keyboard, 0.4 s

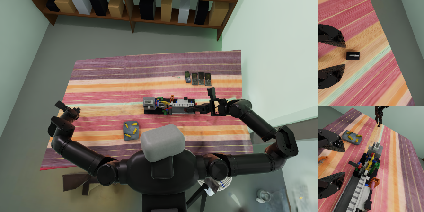R 179 1032 300, -72 67 19, 68 61 42, 48. L -718 1237 328, -41 87 28, 59 1 81, 41. Camera 1286, -1 96 30, 100 2 0

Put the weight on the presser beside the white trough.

L> a8 f17 w5
